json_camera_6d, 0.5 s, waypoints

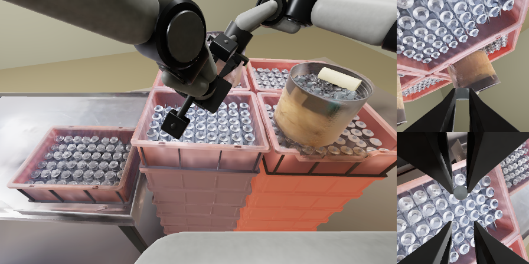R 27 -125 484, -50 72 48, -82 -58 3, 23. L 6 -90 454, 1 -3 100, -84 -54 0, 14. Base. Camera 1432, 0 -70 -71
{"right": {"position": [0.027, -0.125, 0.484], "rotation": [-0.296, 0.378, -0.877, -0.816, -0.578, 0.026], "gripper": 0.023}, "left": {"position": [0.006, -0.090, 0.454], "rotation": [-0.541, 0.840, 0.031, -0.841, -0.541, -0.002], "gripper": 0.014}, "base": [0.000, 0.000, 0.000]}

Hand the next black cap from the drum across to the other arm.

{"right": {"position": [0.060, -0.135, 0.492], "rotation": [-0.524, 0.223, -0.822, -0.652, -0.726, 0.219], "gripper": 0.024}, "left": {"position": [-0.019, -0.069, 0.437], "rotation": [-0.287, 0.958, -0.007, -0.944, -0.284, -0.169], "gripper": 0.008}, "base": [0.000, 0.000, 0.000]}
